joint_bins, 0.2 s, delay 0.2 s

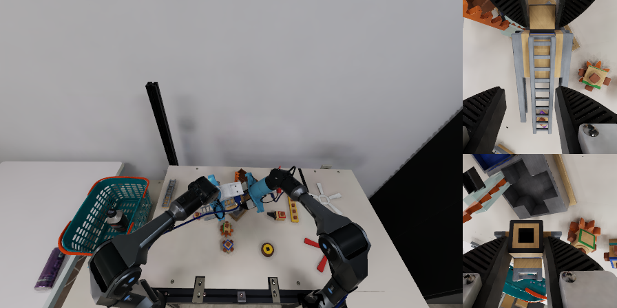R joints 22 101 -81 28 55 79, 349 -26 130, 16 50 -85, -90 -29 -34, 31. L joints -42 89 -80 10 61 31, 314 60 181, 42 -17 -89, -89 -28 -37, 47. Camera -87 36 853, 70 -2 -71, 1 -100 3

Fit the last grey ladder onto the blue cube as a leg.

128 128 128 128 128 128 0 146 129 128 123 126 122 128
